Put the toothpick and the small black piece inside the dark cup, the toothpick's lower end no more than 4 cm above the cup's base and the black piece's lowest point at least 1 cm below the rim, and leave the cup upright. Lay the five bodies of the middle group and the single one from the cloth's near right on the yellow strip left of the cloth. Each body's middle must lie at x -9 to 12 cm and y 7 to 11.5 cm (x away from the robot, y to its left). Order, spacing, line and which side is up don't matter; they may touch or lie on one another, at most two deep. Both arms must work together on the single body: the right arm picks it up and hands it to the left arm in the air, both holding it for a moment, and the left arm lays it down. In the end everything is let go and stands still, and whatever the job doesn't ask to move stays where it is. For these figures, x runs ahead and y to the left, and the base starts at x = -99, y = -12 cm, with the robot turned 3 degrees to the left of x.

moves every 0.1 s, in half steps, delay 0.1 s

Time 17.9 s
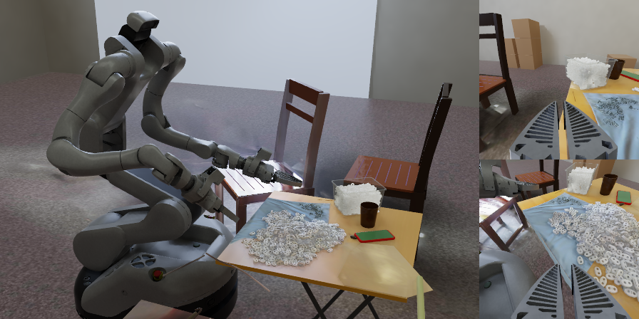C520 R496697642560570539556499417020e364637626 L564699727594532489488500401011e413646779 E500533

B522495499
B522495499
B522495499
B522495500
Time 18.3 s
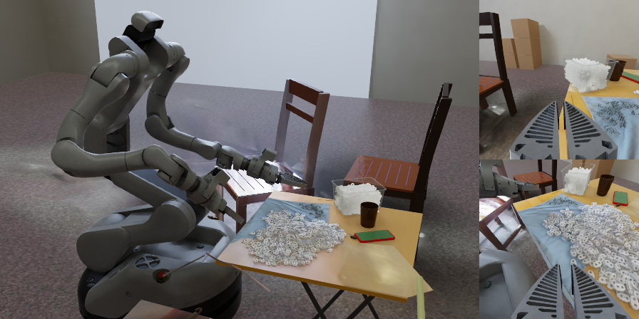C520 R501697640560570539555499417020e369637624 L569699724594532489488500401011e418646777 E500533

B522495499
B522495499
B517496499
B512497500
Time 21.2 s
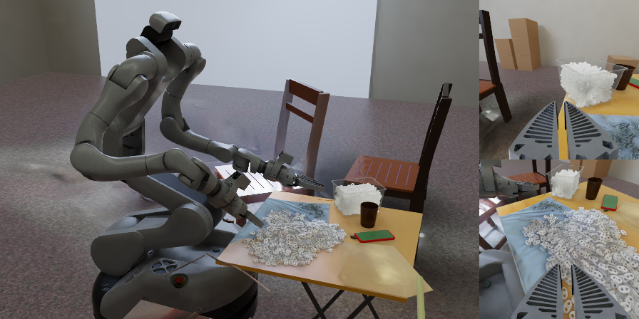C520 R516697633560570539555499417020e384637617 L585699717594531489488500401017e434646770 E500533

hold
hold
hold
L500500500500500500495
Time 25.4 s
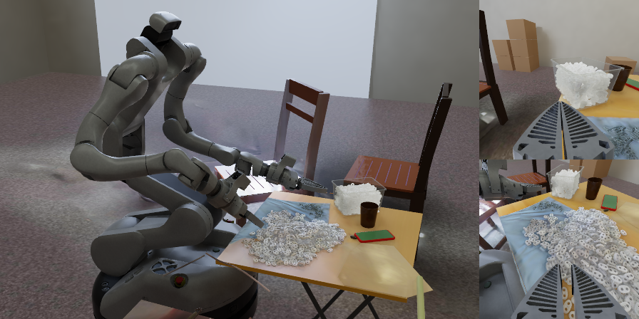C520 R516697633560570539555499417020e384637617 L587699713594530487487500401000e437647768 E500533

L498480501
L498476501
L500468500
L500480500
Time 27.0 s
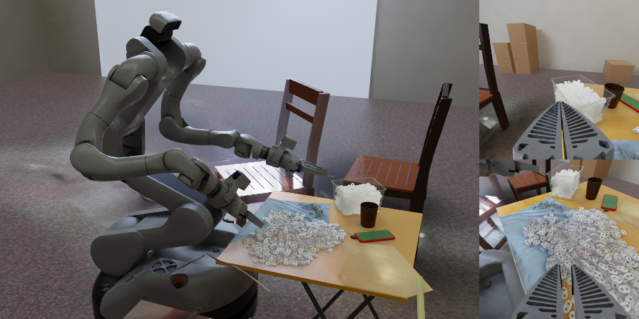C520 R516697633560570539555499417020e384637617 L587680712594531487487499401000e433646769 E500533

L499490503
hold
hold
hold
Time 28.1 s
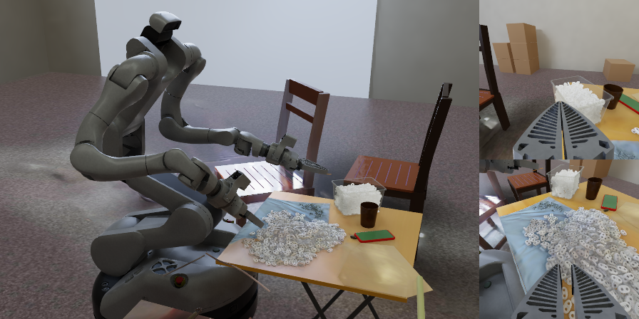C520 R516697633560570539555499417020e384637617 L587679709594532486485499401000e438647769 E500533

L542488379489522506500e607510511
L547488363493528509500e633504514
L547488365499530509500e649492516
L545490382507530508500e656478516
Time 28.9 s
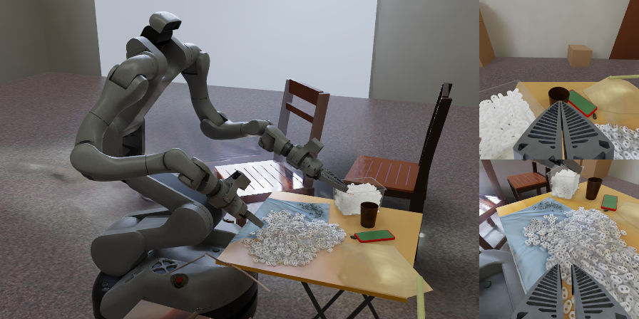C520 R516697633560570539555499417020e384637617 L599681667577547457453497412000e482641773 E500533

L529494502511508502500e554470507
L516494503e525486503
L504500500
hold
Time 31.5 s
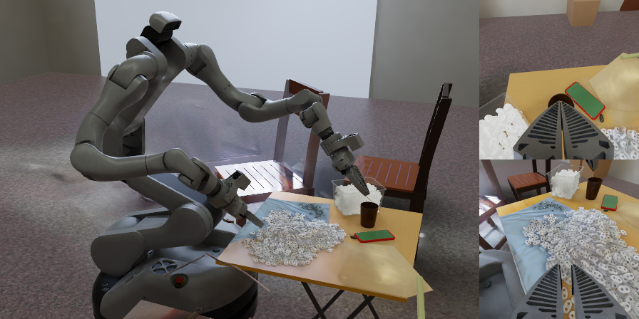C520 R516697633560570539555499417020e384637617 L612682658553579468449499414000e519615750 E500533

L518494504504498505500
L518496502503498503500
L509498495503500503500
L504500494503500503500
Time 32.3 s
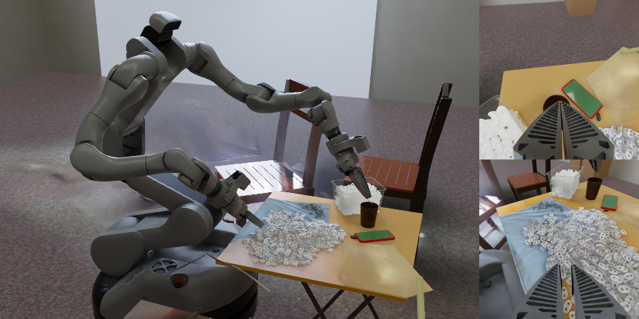C520 R516697633560570539555499417020e384637617 L616683658548583472450500413000e525603746 E500533

L507498497
L504498494501500504500
L505500496e513468489
L507498497503500501500
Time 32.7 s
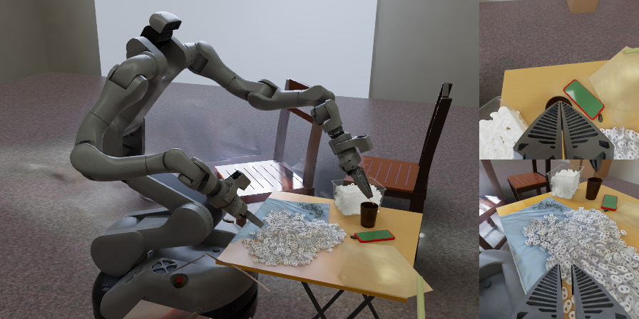C520 R516697633560570539555499417020e384637617 L615683657545585473449499414000e527599744 E500533

L514494503
L513496500501498502500
L507500495501500504500e507470480
L507496497
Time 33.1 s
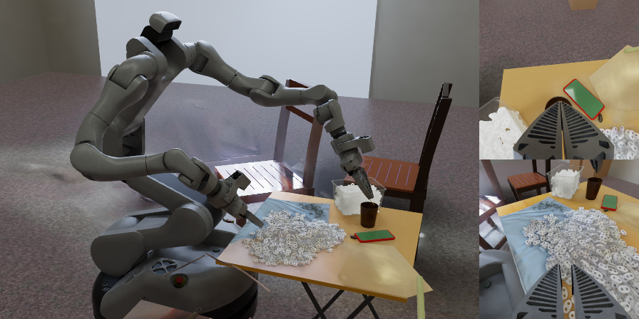C520 R516697633560570539555499417020e384637617 L617684658544586474450499413000e528595742 E500533

L507492497
L500496496
L500500496
hold
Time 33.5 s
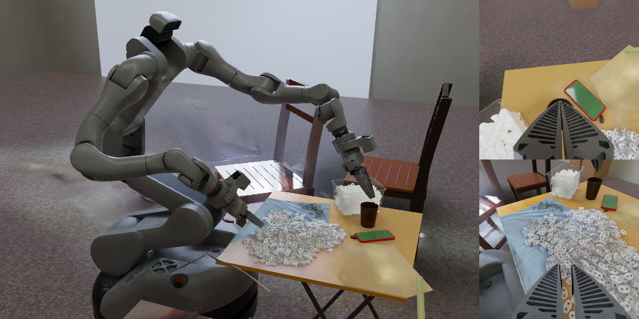C520 R516697633560570539555499417020e384637617 L618683657544586474450500413000e529593741 E500533

hold
hold
hold
L499508503
L498516505504500499500
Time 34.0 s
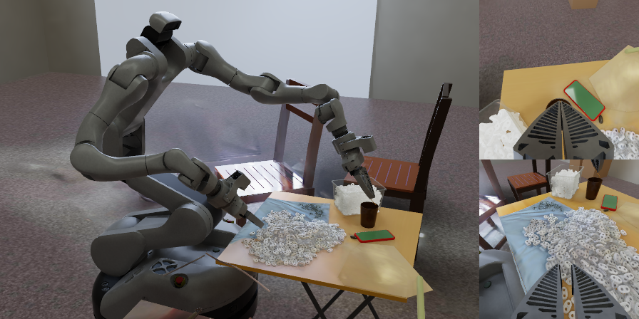C520 R516697633560570539555499417020e384637617 L618683657544586474450499413000e528593740 E500533

L498526505
L501530504
L501522504
L500520504
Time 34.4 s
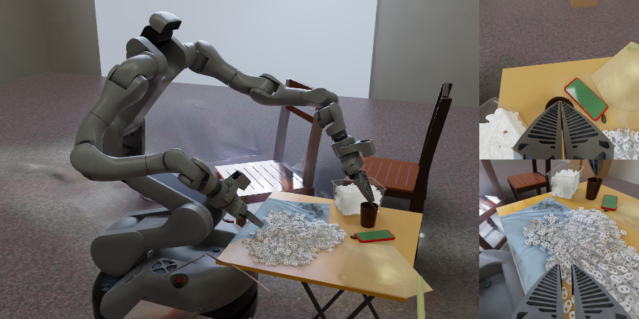C520 R516697633560570539555499417020e384637617 L618687657545586475450501413000e528594739 E500533

L499524503
L500530504
L499530503
L499524503
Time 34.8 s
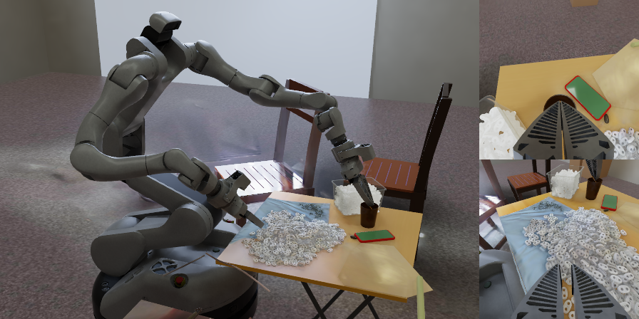C520 R516697633560570539555499417020e384637617 L618692657545586475450501413000e528594738 E500533

L499520503
L501516504
L501514504
L501508502
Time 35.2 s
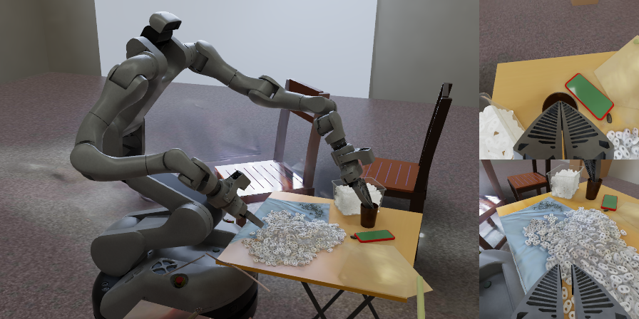C520 R516697633560570539555499417020e384637617 L618695658545586475450501413000e527595738 E500533

hold
L501502502500500500508
L501500504500500500508
L501500504500500500508
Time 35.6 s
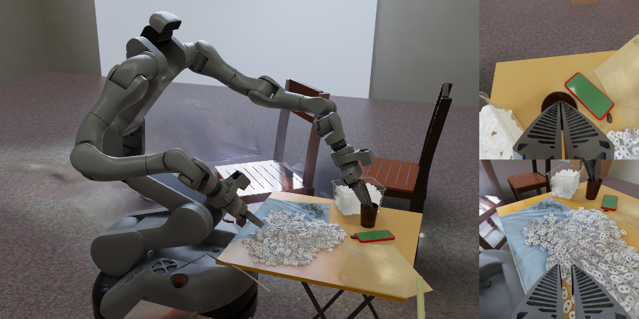C520 R516697633560570539555499417020e384637617 L617695657544586475450501413004e527595737 E500533

L501500504
hold
hold
hold
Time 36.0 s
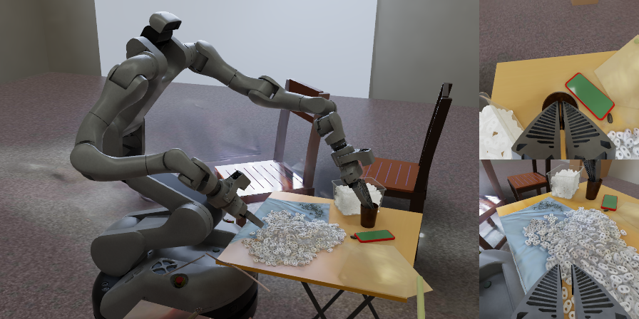C520 R516697633560570539555499417020e384637617 L618695658545586475450501413005e527595738 E500533

hold
L500494500
L500486500
L500476500
L500470500
L499472498
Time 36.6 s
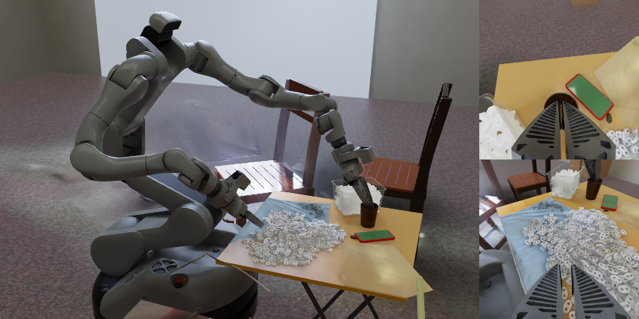C520 R516697633560570539555499417020e384637617 L618691658545586475450501413005e528594739 E500533

L499472498
L499468498
L499468496e507482506
L495470491495502493500e500518534
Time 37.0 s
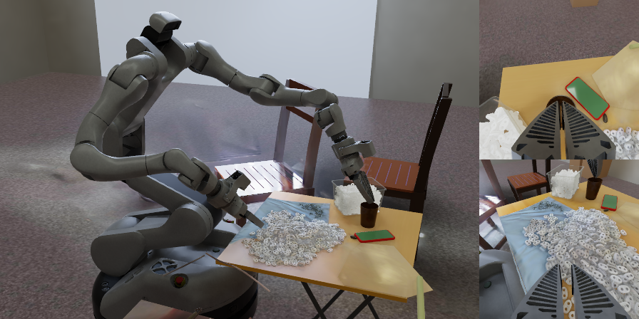C520 R516697633560570539555499417020e384637617 L617687658544586475450501414005e528596742 E500533

L499466492491502482500
L488482492489502483500
L479496489490502485510
L480490486488502485510
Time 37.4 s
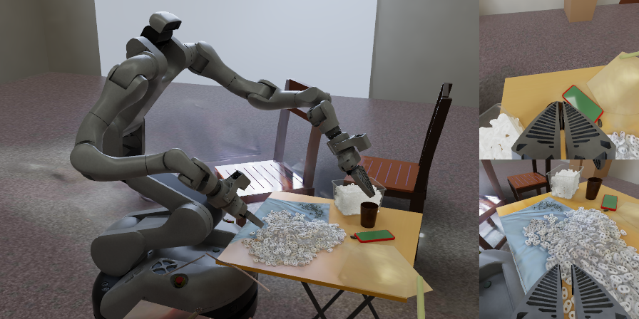C520 R516697633560570539555499417020e384637617 L617680655554578469448502414009e525603750 E500533

L480490486488502485506
L485490489489502483500
L485490489489502483500e476536539
L483492489490502485500
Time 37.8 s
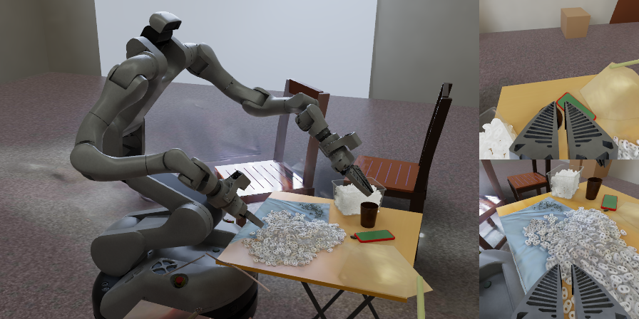C520 R516697633560570539555499417020e384637617 L613676652562568462447501415014e521612758 E500533

L484490487489502483500
L483490483488502481500
L481494484490502485500
L486500492495502493500
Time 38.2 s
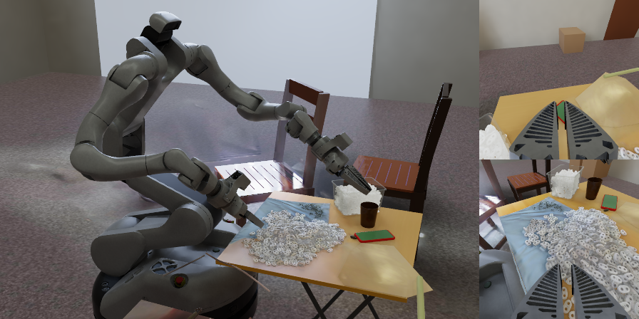C520 R516697633560570539555499417020e384637617 L611673649569557456446501416014e517617763 E500533

L495502498
hold
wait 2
L502512493498496501500e494510489
L501544480496488500500e476536460
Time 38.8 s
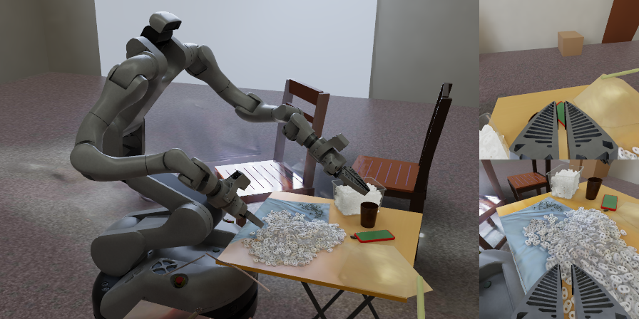C520 R516697633560570539555499417020e384637617 L611674648570556456446501416014e514620761 E500533

L488588462496480500500e451564422
L456624446496476501500e427576397
L421632433497478503500e413570389
L404614433498486505500e416552403
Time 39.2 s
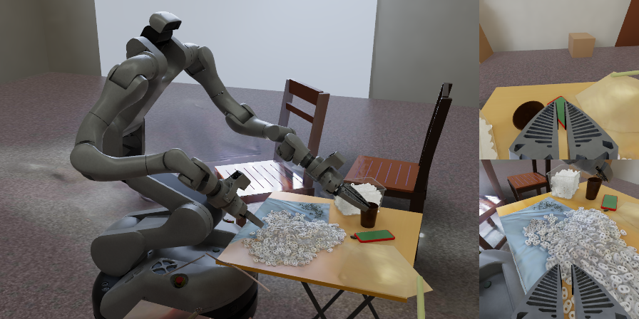C520 R516697633560570539555499417020e384637617 L607693641578554467460502409014e505629748 E500533

L421574449500492504500e439532435
L458534473e472512470
L486510490
hold
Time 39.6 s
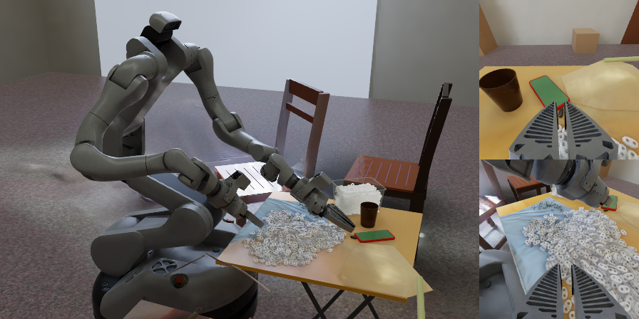C520 R516697633560570539555499417020e384637617 L597702635578555469463501407014e496635738 E500533

hold
hold
hold
hold
hold
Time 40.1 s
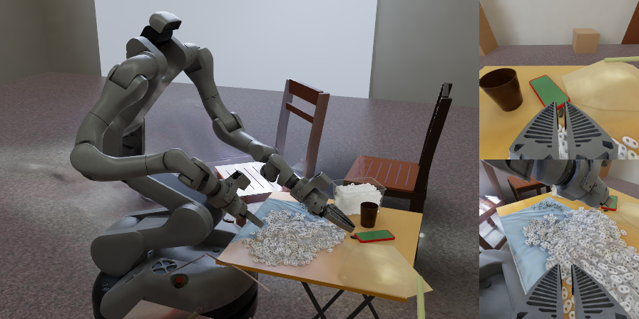C520 R516697633560570539555499417020e384637617 L597702635578555469463501407014e496635737 E500533

hold
L501512497
L504522494498500501500
L504514494
L506506493
L506510493
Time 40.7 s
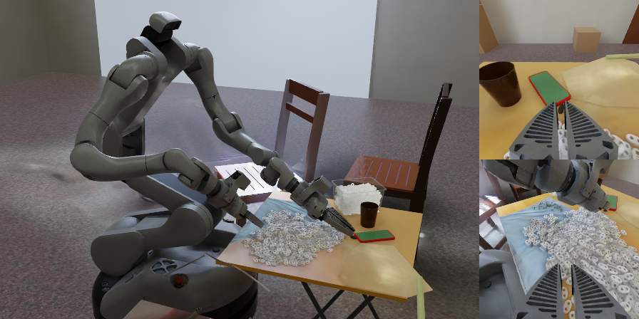C520 R516697633560570539555499417020e384637617 L597706635578555470463500407014e496634736 E500533

L505510496
L505506496
L502502495
L502500495
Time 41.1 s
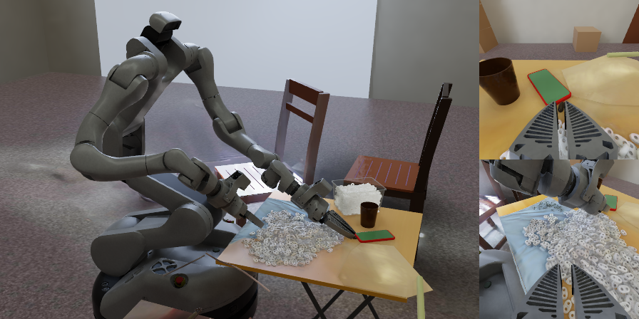C520 R516697633560570539555499417020e384637617 L598708634578555470463500407014e496634735 E500533

L501502497
hold
hold
hold
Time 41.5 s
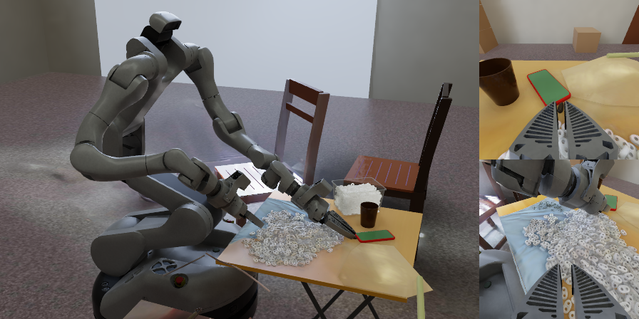C520 R516697633560570539555499417020e384637617 L598708634578555469463500407014e496633734 E500533

L499502498500502500495
L499502498500502500495
L500502500500500500495
L501500502500500500495
L501500502500500500495
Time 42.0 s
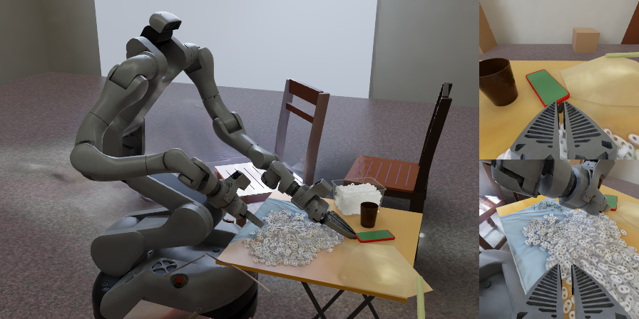C520 R516697633560570539555499417020e384637617 L598708634578555469463500407010e497633734 E500533

L501500502500500500495
L500494500500500500508
L500488500
L500480500
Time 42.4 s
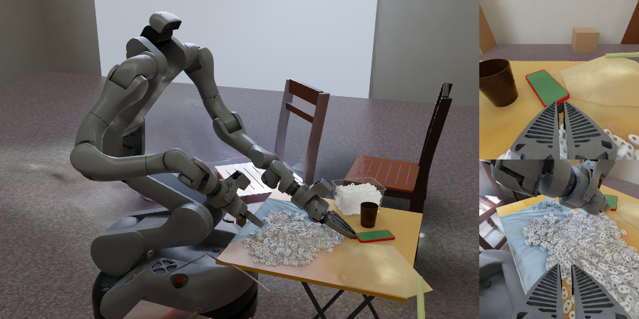C520 R516697633560570539555499417020e384637617 L598707633578555468462500407010e497634735 E500533

L501474504
L501472504
L499472503
L499472503
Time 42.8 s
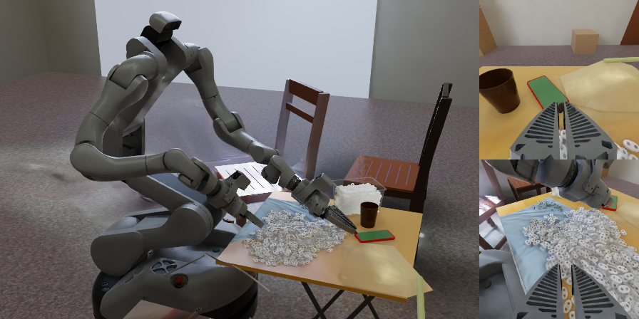C520 R516697633560570539555499417020e384637617 L598702633578554469462500407010e497634736 E500533

L498472501
L499472503
L498472501
L501472502
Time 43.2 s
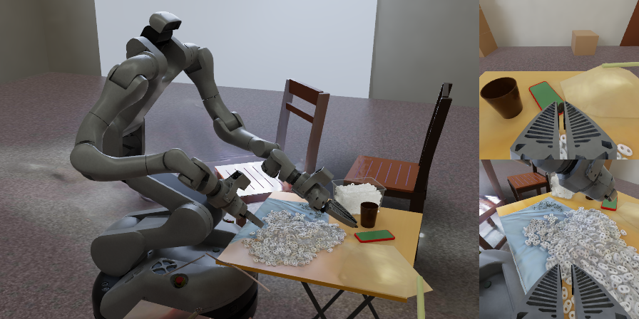C520 R516697633560570539555499417020e384637617 L598696634578554469462500407010e497634738 E500533

L500472500
L501470502
L498470501
L500470500
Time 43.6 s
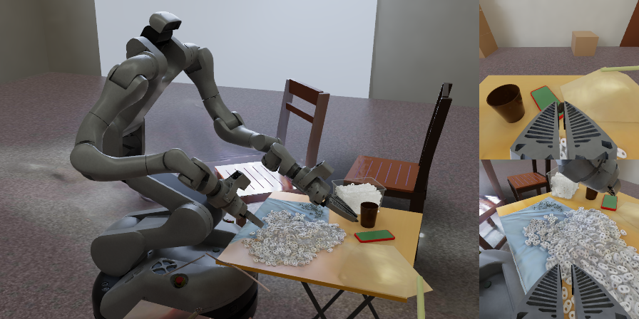C520 R516697633560570539555499417020e384637617 L598690634578555469462500407010e497634738 E500533

L500470500
L500470500e487506494
L500480500e487506494
L493494494
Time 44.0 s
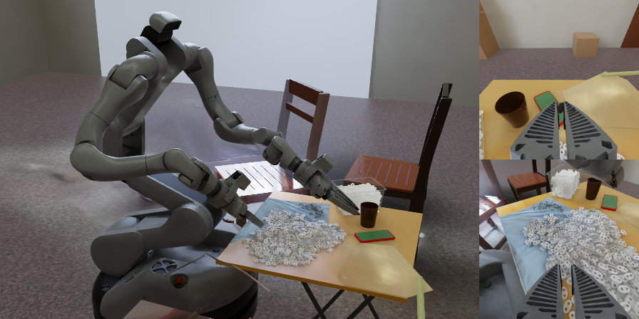C520 R516697633560570539555499417020e384637617 L599685635578555469463500407010e497635739 E500533

L496498495
L497498497
L497498497
L499498496
hold
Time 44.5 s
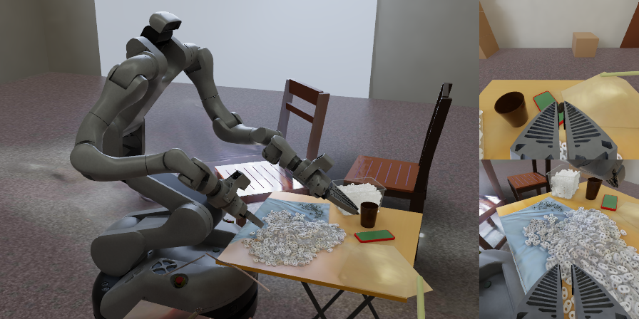C520 R516697633560570539555499417020e384637617 L598685634578555469463500407010e496635738 E500533

hold
hold
L505500509e505500509
L518502532500504500500e518496536
L535500564501506502500e534490573
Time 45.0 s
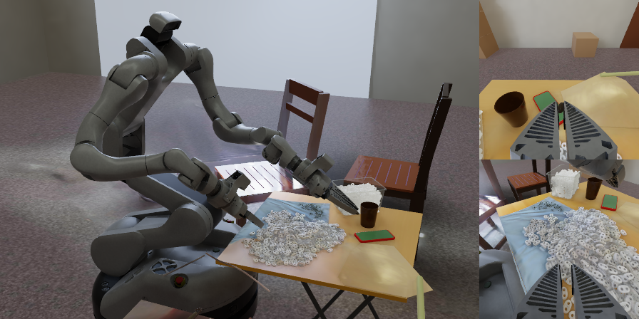C520 R516697633560570539555499417020e384637617 L599685635577555467462499408010e498634743 E500533

L548496593503508501500e545478603
L547488606504510500500e549464618
L536486613504512500500e545454624
L524482604505512502500e535448615
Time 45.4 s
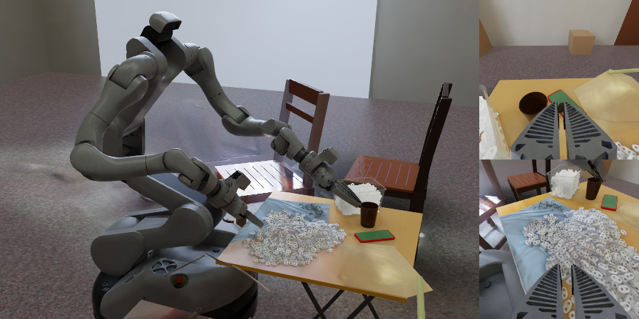C520 R516697633560570539555499417020e384637617 L605684653573557462455498411010e505629760 E500533

L514486589507510502500e524450591
L507490557506506500500e515464556
L504496528e505482526
L504496509
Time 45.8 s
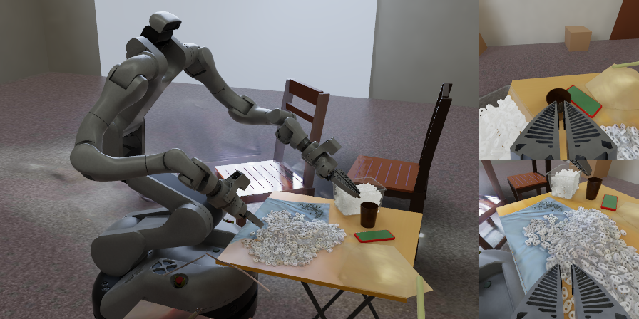C520 R516697633560570539555499417020e384637617 L606683664570559460450501413010e509622773 E500533

hold
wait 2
L511498494504500509500
L521498488509500518500
L529490487508498516500
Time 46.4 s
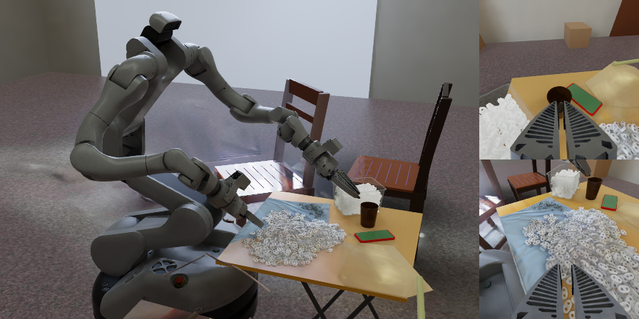C520 R516697633560570539555499417020e384637617 L607684664566565462450500413010e512620771 E500533

L528488483508500516500
L528494483512500519500
L529490485510500515500
L527490481508500516500
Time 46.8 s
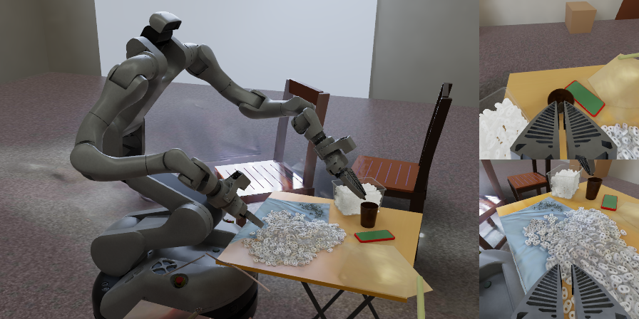C520 R516697633560570539555499417020e384637617 L612683661558575467450500413010e520611760 E500533

L525496482512500519500
L522494479511500517500
L521494477508500514500
L523502481507502512500
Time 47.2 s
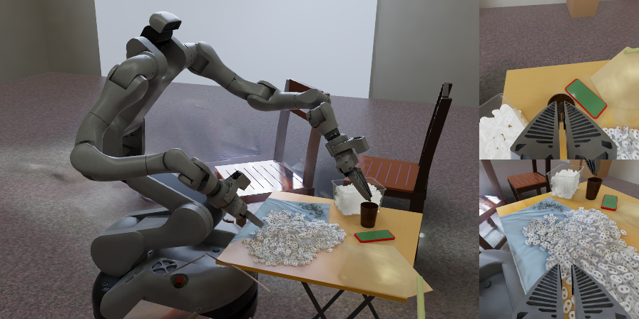C520 R516697633560570539555499417020e384637617 L616685658547584472450499413010e527599747 E500533

L524500489505500509500
L517502494
L509514496
L504516500
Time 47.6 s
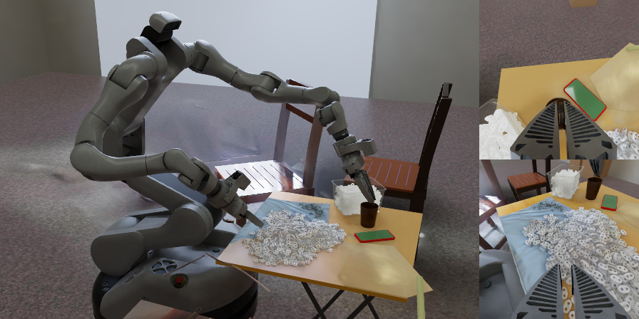C520 R516697633560570539555499417020e384637617 L618687657543586474450499413010e529590739 E500533

L503516503
L503522501
L501528502
L501528502
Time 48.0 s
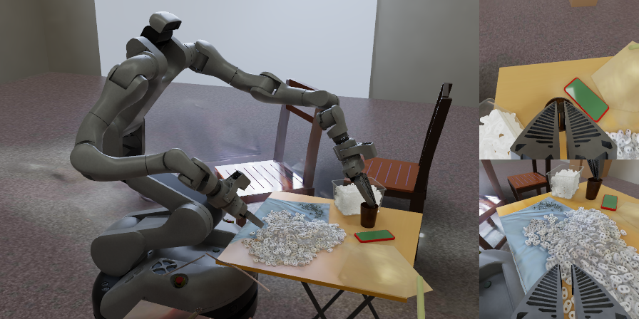C520 R516697633560570539555499417020e384637617 L618690657544586474450499413010e529591737 E500533

L501526504
L501522504
L501516502
L503512501
